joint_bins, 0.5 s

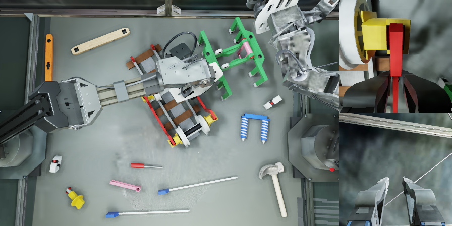R joints -25 -15 24 82 -50 5, 323 -148 405, 96 28 0, -4 13 99, 25. L joints 18 52 -45 0 82 -106, 162 -82 33, 1 -1 -100, 54 -84 1, 6. Camera -4 0 845, 13 -1 -99, 1 -100 1

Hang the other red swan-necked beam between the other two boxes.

128 128 128 128 128 128 97 128 128 128 128 128 127 138
